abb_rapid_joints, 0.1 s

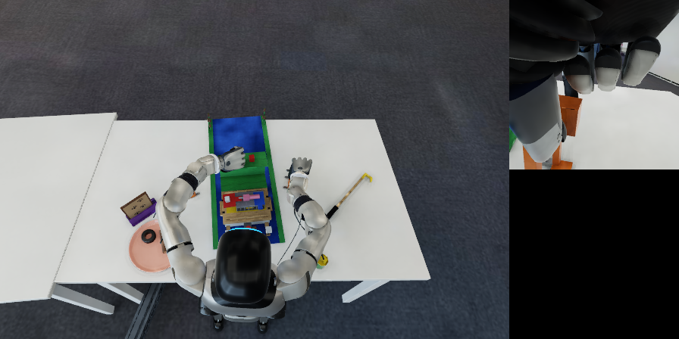R joints -67 -38 84 36 2 39 1, 453 -171 98, 17 -3 -99, -97 15 -17, 29, tips -12 -77 125, -13 -119 124, -1 -83 78, 13 -85 73, 29 -88 66. L joints -92 43 -105 35 47 -13 22, 445 61 179, 52 9 -85, 17 -99 0, 27, tips 20 70 134, 19 110 132, 19 80 82, 32 83 74, 44 86 63. Camera -161 -29 1119, 51 1 -86, 5 -100 2
T_ROB_R: MoveAbsJ [-66.6,-37.6,84.0,36.3,1.8,38.6,0.8], vmax, fine, tool0;
T_ROB_R: g_MoveTo 29.3;
T_ROB_R: Set_thumb [-12.5,-76.8,124.8];
T_ROB_R: Set_index [-13.2,-118.6,124.2];
T_ROB_R: Set_middle [-1.3,-82.5,78.0];
T_ROB_R: Set_ring [13.1,-84.5,73.4];
T_ROB_R: Set_little [28.5,-88.1,66.2];
T_ROB_L: MoveAbsJ [-91.5,43.1,-104.9,35.4,47.5,-13.1,22.1], vmax, fine, tool0;
T_ROB_L: g_MoveTo 26.7;
T_ROB_L: Set_thumb [20.5,70.3,133.5];
T_ROB_L: Set_index [18.8,109.6,132.0];
T_ROB_L: Set_middle [19.5,80.0,82.4];
T_ROB_L: Set_ring [32.2,82.6,74.4];
T_ROB_L: Set_little [44.3,85.6,63.1];

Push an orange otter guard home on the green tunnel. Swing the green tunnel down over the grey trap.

T_ROB_R: MoveAbsJ [-66.5,-37.5,83.9,36.3,1.8,38.7,0.7], vmax, fine, tool0;
T_ROB_R: g_MoveTo 0.0;
T_ROB_R: Set_thumb [-10.3,-82.6,122.8];
T_ROB_R: Set_index [-11.8,-112.1,122.5];
T_ROB_L: MoveAbsJ [-91.5,43.4,-104.8,34.5,47.7,-12.2,21.8], vmax, fine, tool0;
T_ROB_L: g_MoveTo 0.0;
T_ROB_L: Set_thumb [21.7,75.6,131.6];
T_ROB_L: Set_index [19.3,105.2,130.2];
